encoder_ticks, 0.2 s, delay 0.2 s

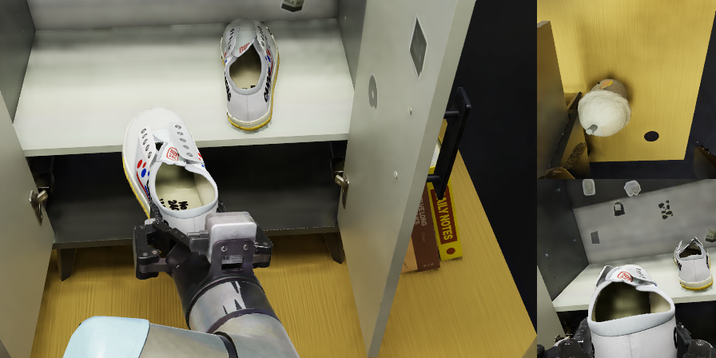R joints 4 -87 -101 -229 -19 70, 364 -7 417, 94 23 -27, 17 -96 -22, 67. L joints 72 -126 113 -104 -83 -14, 375 412 408, 46 -1 -89, 3 100 1, 88. Camera -121 -54 1001, 67 -6 -74, -10 -100 0
2094,1058,899,-562,1832,2842,67,2864,612,3334,864,1106,1887,88

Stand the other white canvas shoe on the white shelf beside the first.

1852,872,1124,-385,1728,2608,27,2864,612,3334,864,1106,1887,88
